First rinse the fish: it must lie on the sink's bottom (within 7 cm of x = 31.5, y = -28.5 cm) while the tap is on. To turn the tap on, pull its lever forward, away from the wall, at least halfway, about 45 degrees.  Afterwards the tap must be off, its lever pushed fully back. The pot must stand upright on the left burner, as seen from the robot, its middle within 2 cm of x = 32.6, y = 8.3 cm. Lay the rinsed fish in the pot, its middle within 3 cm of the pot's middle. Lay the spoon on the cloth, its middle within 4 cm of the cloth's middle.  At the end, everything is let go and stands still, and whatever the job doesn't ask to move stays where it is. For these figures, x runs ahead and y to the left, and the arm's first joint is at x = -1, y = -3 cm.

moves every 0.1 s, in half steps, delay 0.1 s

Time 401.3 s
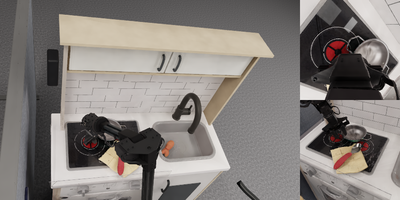C547 R508717390521594527443534425012

R504502501500502503488
R504500501500502503495
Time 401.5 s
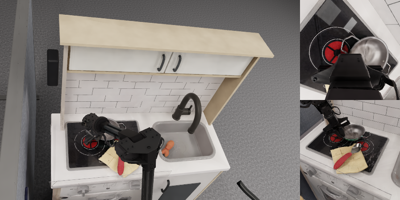C547 R508717390520594527443534425006

R504500501500502500495
R504500501500502500495
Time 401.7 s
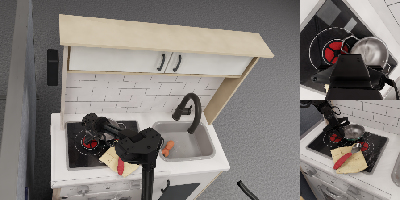C547 R508717390520594528443534425006

hold
hold
hold
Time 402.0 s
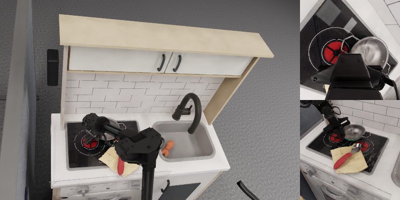C547 R509717390520594527443534425006

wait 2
R501478498
R500456500
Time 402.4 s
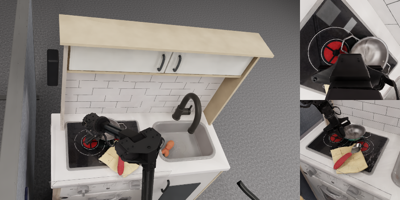C547 R509717390520594527442534426006

R470460480500516500495
R440464465502530501495
